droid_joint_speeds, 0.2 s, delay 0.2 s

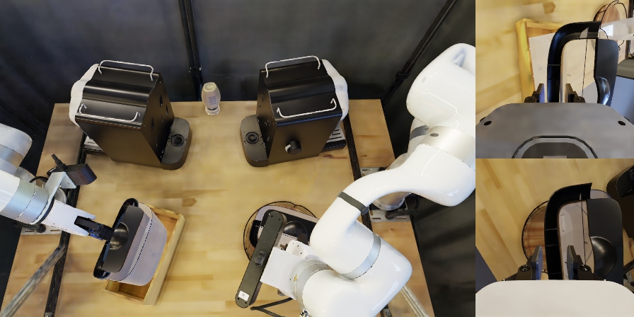R joints 159 -4 -114 69 -25 80 76, -225 -161 257, 37 13 -92, 86 -42 29, 32. L joints -17 -73 -32 -1 -35 35 -86, -144 271 202, -18 -56 -81, -24 -77 59, 32. Camera -327 -55 1004, 43 -1 -90, -4 -100 0

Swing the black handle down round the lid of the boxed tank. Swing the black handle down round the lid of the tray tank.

[0.05, -0.39, -0.09, 0.17, 0.08, 0.20, -0.11, 0.65, -0.01, 0.27, -0.03, 0.01, -0.06, -0.26, 0.02, 0.67]
